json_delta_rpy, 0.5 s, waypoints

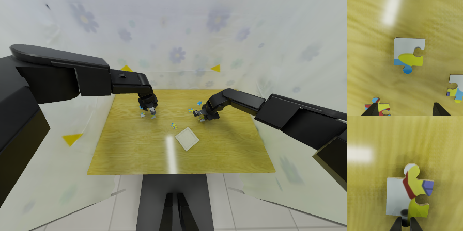R 515 -194 40, 1 1 -100, 98 21 1, 6. L 569 167 64, 0 1 -100, -43 90 1, 42. Base. Camera 218 25 596, 49 -1 -87, 0 -100 1

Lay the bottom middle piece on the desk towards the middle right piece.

{"right": {"position": {"x": 17.9, "y": -15.7, "z": -7.1}, "rotation": {"roll": -0.2, "pitch": -0.7, "yaw": -3.4}, "grip": 0.02}, "left": {"position": {"x": -0.2, "y": -0.1, "z": -0.2}, "grip": 0.43}}
